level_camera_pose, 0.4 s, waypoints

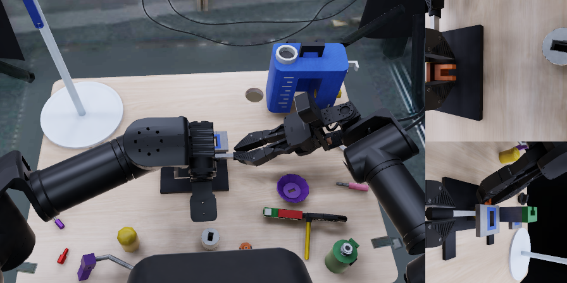R 68 853 508, -86 51 -5, -5 1 100, 18. L -39 853 469, -3 90 42, -100 0 -5, 33. Camera 906, 0 84 54, 100 0 0
R517713377414551495495501600018 L490713367497590542400500495033

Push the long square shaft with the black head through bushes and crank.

R515713377414551496496500600000 L490713367498590543400500495032
